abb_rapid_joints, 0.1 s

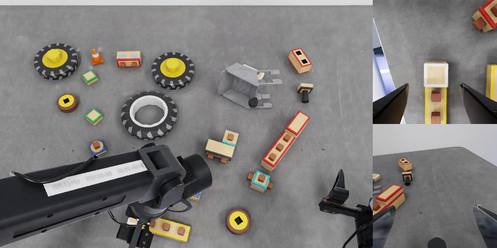R joints -3 2 1 -12 10 3, 231 -342 123, 95 -22 -22, -24 -97 -4, 88. L joints -57 102 71 -69 -12 -134, 175 89 62, 6 26 -97, 97 -25 -1, 58. Camera -3 2 716, 51 0 -86, 1 -100 1
T_ROB_R: MoveAbsJ [-2.6,2.2,1.2,-11.6,10.2,3.5], vmax, fine, tool0;
T_ROB_R: g_MoveTo 87.8;
T_ROB_L: MoveAbsJ [-57.3,101.9,70.8,-69.3,-11.8,-134.0], vmax, fine, tool0;
T_ROB_L: g_MoveTo 58.1;

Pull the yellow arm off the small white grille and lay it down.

T_ROB_L: MoveAbsJ [-57.2,102.0,70.7,-69.3,-12.0,-134.0], vmax, fine, tool0;
T_ROB_L: g_MoveTo 58.0;
